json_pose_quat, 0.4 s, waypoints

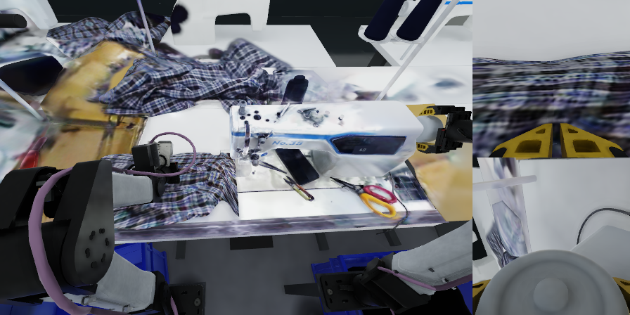R 392 -525 174, 73 10 -68, -69 1 -73, 80. L 382 277 21, 71 -1 -71, -1 -100 0, 5. Camera 20 83 596, 56 -5 -82, -6 -100 3
{"right": {"position": [0.392, -0.525, 0.174], "rotation": [0.314, -0.660, 0.636, -0.247], "gripper": 0.080}, "left": {"position": [0.382, 0.277, 0.021], "rotation": [0.001, 0.923, -0.007, 0.384], "gripper": 0.005}}

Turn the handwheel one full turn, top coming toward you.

{"right": {"position": [0.403, -0.530, 0.200], "rotation": [0.445, -0.595, 0.531, -0.407], "gripper": 0.066}}
